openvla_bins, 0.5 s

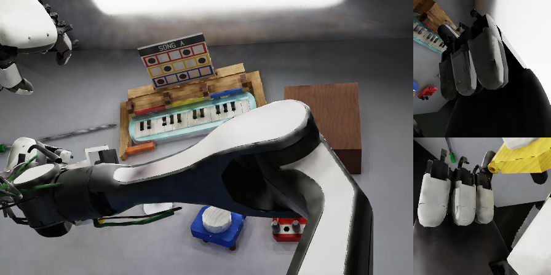R -213 98 805, 15 72 68, 75 36 -55, 73, tips 35 123 72, 41 23 80, 22 76 5, 36 77 -8, 48 76 -26. L -275 -111 843, 37 69 62, 67 -66 33, 56, tips 36 -107 67, 36 -25 70, 23 -70 6, 37 -68 -8, 51 -65 -21. Camera 719, -22 -59 -77

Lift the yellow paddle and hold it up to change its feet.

146 112 123 137 147 86 80 128 128 128 128 128 128 128 128 128 128 128 128 128 128 128 174 129 109 95 156 113 171 128 127 128 128 129 128 128 128 128 128 128 128 128 128 128
